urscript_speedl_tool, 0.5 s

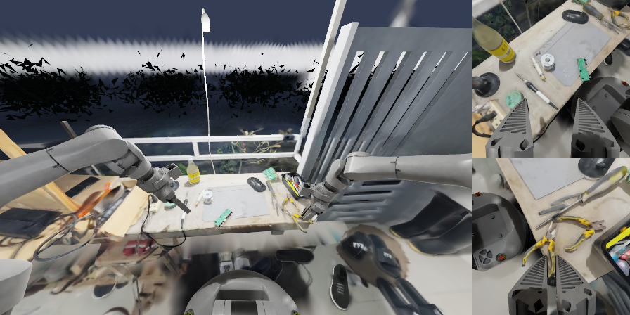R 359 643 418, -16 98 6, 41 1 91, 20. L -267 530 415, 20 95 24, 76 0 -65, 119. Base. Camera 666, 0 54 84, 100 0 0

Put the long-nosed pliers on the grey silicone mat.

speedl(in_tool([0.021, -0.002, -0.098, 0.00, 0.00, 0.00]), a=5) # right
rq_move(255) # right
speedl(in_tool([0.000, 0.000, 0.000, 0.00, 0.00, 0.00]), a=5) # left
rq_move(2) # left
set_base([0.000, 0.000, 0.000])
